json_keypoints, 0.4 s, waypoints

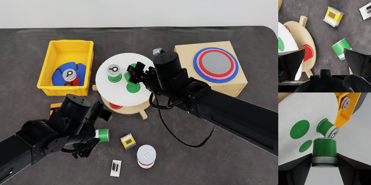R 405 9 178, 63 57 -53, -2 69 72, 43. L 253 107 107, 39 -39 -83, -68 49 -55, 76. Camera 6 -3 734, 51 0 -86, -1 -100 -1
{"right": {"points": [328.6, -58.8, 241.3, 405.2, -12.7, 155.3, 404.0, 30.9, 200.5]}, "left": {"points": [205.4, 153.4, 207.0, 219.9, 130.4, 80.7, 285.1, 83.5, 133.2]}}

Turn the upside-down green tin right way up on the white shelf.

{"right": {"points": [359.3, -30.2, 247.1, 441.1, 0.7, 164.3, 438.2, 19.4, 170.8]}, "left": {"points": [237.3, 162.2, 198.9, 212.5, 134.1, 75.2, 302.8, 112.0, 99.5]}}
